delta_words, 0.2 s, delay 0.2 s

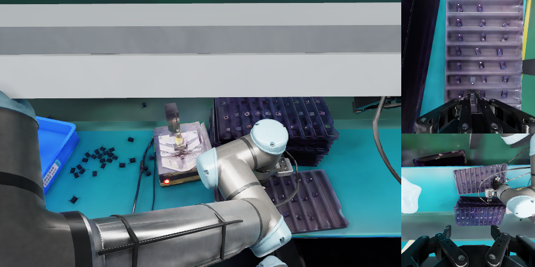R 318 334 300, 1 89 46, -100 1 1, 88. L 143 726 303, 0 100 0, 12 0 -99, 12. Camera 758, 0 81 59, 100 0 0

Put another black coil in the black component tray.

L up 3 open 17
